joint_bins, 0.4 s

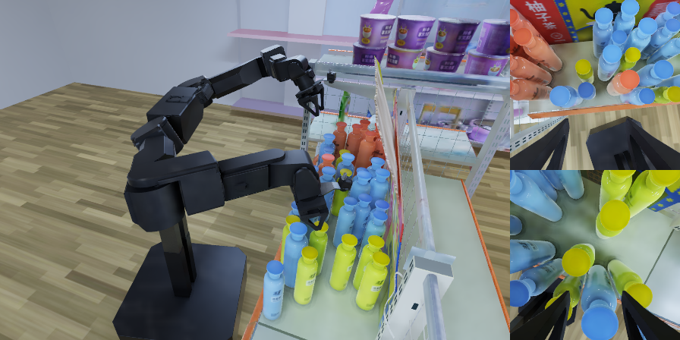R joints -116 65 111 -96 -100 -18 74, 582 -385 234, 30 6 -95, 18 -98 0, 53. L joints 108 -26 -84 103 93 59 -77, 603 61 342, 50 -18 -85, -33 -94 0, 57. Torso joints 40. Base. Camera 497 -962 770, -10 82 -56, 99 12 0

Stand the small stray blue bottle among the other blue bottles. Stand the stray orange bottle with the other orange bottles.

119 157 127 107 142 105 119 136 124 141 115 119 145 128 154 150 128 128 128 128
